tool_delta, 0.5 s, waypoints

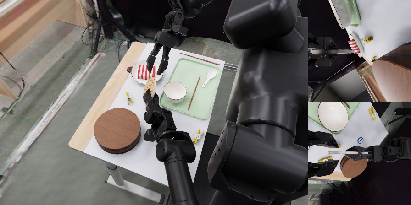R 1 718 681, -32 69 -65, -88 -47 -6, 37. L -21 776 601, -17 21 96, -88 -46 -5, 9. Camera 909, 0 82 58, 100 0 0

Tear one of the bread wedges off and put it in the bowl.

R500500509500500500499 L498502499499499500491
